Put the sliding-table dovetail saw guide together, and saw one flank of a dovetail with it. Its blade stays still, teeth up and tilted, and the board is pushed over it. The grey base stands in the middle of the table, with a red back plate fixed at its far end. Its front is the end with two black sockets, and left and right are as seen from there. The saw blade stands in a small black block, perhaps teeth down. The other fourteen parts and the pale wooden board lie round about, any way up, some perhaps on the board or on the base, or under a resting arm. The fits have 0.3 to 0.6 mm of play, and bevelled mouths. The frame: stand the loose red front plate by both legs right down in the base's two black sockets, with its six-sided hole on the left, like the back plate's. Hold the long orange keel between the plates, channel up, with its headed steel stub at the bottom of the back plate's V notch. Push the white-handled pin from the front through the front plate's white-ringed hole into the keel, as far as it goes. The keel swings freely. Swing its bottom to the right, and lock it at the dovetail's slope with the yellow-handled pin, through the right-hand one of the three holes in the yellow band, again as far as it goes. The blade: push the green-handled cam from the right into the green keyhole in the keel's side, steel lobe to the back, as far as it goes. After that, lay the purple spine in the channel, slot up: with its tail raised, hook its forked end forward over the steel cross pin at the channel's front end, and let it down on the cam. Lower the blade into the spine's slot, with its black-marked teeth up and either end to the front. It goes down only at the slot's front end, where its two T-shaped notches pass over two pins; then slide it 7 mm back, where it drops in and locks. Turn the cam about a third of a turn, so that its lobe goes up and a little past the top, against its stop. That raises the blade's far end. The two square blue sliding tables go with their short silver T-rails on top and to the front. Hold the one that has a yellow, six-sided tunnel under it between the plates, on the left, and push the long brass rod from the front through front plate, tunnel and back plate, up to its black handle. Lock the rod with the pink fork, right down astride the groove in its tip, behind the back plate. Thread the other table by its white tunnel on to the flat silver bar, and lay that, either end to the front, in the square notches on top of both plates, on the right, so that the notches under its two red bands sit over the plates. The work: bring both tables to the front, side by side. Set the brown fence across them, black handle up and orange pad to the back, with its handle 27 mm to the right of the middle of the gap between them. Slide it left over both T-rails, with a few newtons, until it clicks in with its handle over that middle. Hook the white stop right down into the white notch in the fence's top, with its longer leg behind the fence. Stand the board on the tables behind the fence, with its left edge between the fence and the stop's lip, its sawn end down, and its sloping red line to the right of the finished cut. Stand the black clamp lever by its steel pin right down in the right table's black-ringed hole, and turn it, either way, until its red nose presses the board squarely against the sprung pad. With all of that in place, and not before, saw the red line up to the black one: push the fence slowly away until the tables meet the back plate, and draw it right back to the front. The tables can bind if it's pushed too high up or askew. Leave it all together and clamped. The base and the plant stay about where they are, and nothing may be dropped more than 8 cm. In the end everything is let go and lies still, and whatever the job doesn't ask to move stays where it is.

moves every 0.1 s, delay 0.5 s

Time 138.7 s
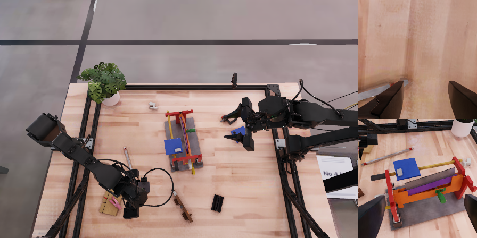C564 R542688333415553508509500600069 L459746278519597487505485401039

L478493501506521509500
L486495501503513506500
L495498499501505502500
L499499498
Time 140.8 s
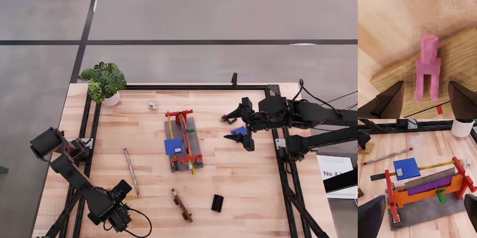C564 R542688333415553508509500600069 L433753278486598513434501425039

R486491489502493501460 L501499500
R470483476505484502469 L501499499
R459478466508478503489
R453477456509474504500 L500499499499500500462
R452479453509473505500 L500500500499500500462
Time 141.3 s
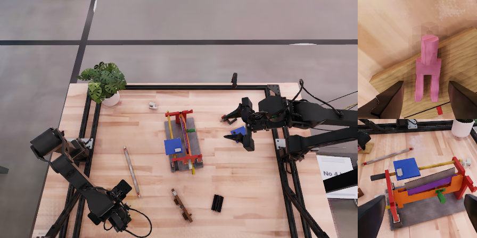C564 R542688333415553507509500600062 L433754278486598513434501425039

R452484449509473506500 L500500500500500500475
R453487447510473507500 L500500500500500500482
R460492450508476507500 L500496500500500500482
R467495454507479507500 L500492500500500500482
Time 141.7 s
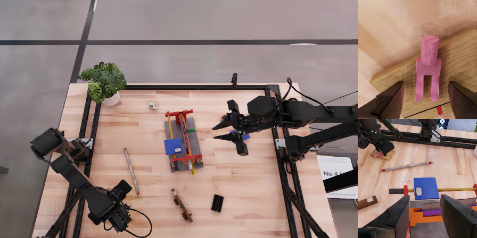C564 R529681322414550491486492599026 L433754278486598513434501425032

R478498467504486505500 L501484499
R486499479503491504500 L500477500
R494500492501496502500 L508476498498498496490
R498500498 L516478496497497493490
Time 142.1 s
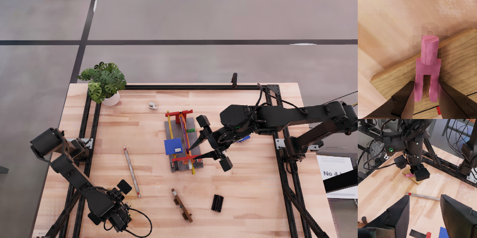C564 R510675302418546465452478585026 L433753278486598513434501425020

L534476492494493485490
L548472491491490479490
L555466493490487476490
L554463496490486476490
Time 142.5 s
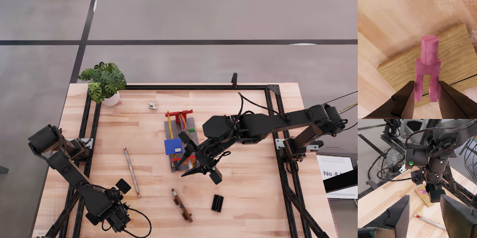C564 R502674290423543453439470573026 L433747277486598512434501425020

L551457500490486476490
L549454503490485477490
L545452507490485478490
L543451510491485478490
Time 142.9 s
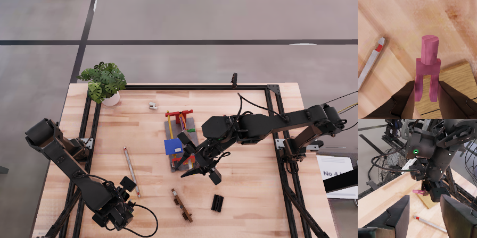C564 R501674290423543453438470573026 L447737274508600503443507418020

L539447514490485478490
L535446517490485479490
L528450517491486481490
L522455517493487484490
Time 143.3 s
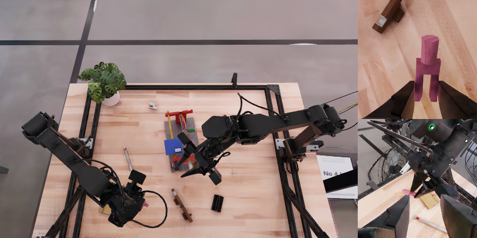C564 R501674290423542452438470573026 L468720274539592495464510407020

L514469513495491489490
L509480509496495493490
L504492504498498497490
L501497501
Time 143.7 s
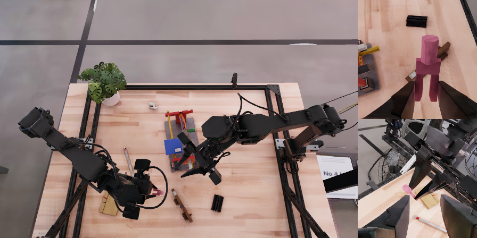C564 R501674290423543452438470573026 L483700280566575495486505401020

hold
hold
hold
hold
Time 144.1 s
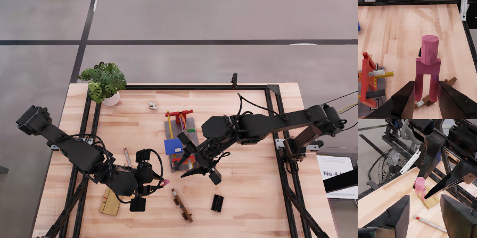C564 R501675290423543452438470573026 L489689284576565498497500400020

R495503496501501501500
R490505492
R484509489501502501500
R481510489
R483508490
R487506492
R491504495
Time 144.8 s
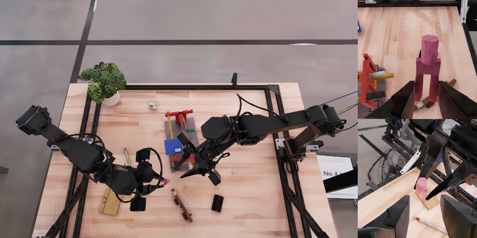C564 R501675289423542452438470573026 L489688284576564498498500400020

R494502496
R497500499
hold
R500500501500500501474
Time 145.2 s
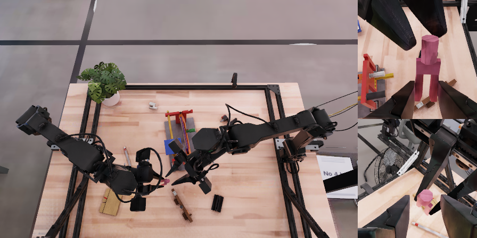C564 R494679285422542454440468573026 L489688284576564498498499400020

R500500500500500501474
R500500500500500501487
R500501501500501500490
R500499500500500500490
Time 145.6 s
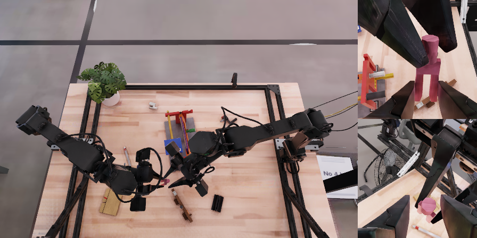C564 R492680283422542454440468573026 L489688284576564498498499400020

R500500500500500500490
hold
hold
hold
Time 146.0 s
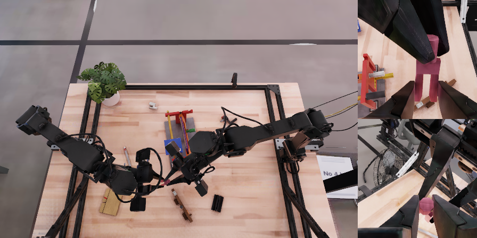C564 R492680283421542454440468573011 L489688284576564498498499400020

hold
hold
hold
hold
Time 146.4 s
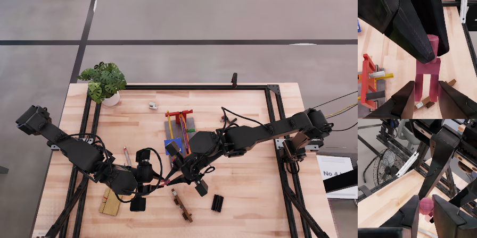C564 R492680283421542455440468573011 L489688284576564498497499400020

hold
L500499500500500500514
L500500500500500500512
L500500500500500500510
hold
L494497499
L489492500
L485488501
L485488501
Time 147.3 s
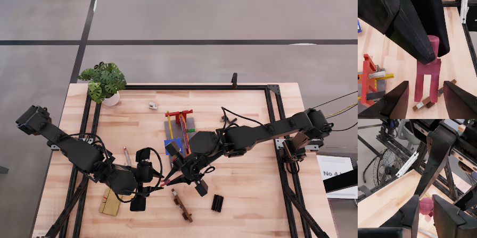C564 R492680283421542455440468574011 L489688284577564498498499400030

R496503508499503498490 L491492508500499500515
R492507516498507496490 L497498516499499500515
R486513534496515493490 L499502533499498499509
R481519548495522490490 L498503546
